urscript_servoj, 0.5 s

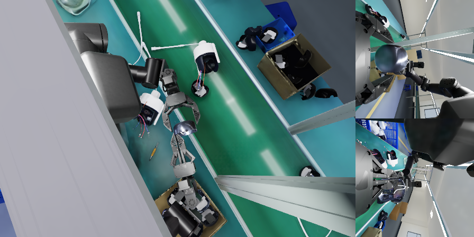R joints 25 -53 14 -113 -31 -34 59, 211 -83 382, 0 100 -1, 98 0 18, 3. L joints 14 19 -18 -117 8 -7 -66, 253 -73 377, -1 -100 1, -98 0 -17, 103. Camera 183 -213 1206, 6 23 -97, 97 -26 0
servoj([0.4376, -0.9258, 0.2434, -1.9745, -0.5429, -0.5905, 1.0294]) # right
rq_move(248) # right
servoj([0.2362, 0.3379, -0.3153, -2.0369, 0.1370, -0.1294, -1.1489]) # left
rq_move(0) # left

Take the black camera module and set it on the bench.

servoj([0.4381, -0.9250, 0.2433, -1.9757, -0.5408, -0.5914, 1.0293]) # right
rq_move(255) # right
servoj([0.2381, 0.3365, -0.3147, -2.0343, 0.1283, -0.1408, -1.1414]) # left
rq_move(97) # left
